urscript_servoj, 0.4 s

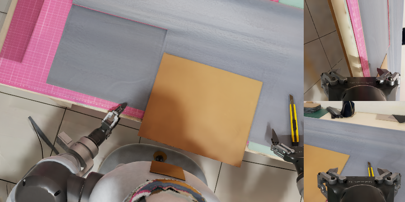R joints -121 73 72 135 20 -33 -38, 297 -344 134, 78 21 -59, 26 -96 0, 102. L joints 130 -64 -28 -120 -100 4 4, 243 176 -16, 78 -35 -51, 47 -21 86, 96. Camera 99 36 1211, 16 4 -99, 24 -97 0
servoj([-2.1162, 1.2690, 1.2598, 2.3630, 0.3524, -0.5776, -0.6605]) # right
rq_move(0) # right
servoj([2.2770, -1.1087, -0.4960, -2.0871, -1.7448, 0.0719, 0.0716]) # left
rq_move(16) # left

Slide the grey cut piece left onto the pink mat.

servoj([2.2220, -1.1109, -0.4995, -2.0653, -1.7625, 0.0938, 0.0311]) # left
rq_move(14) # left
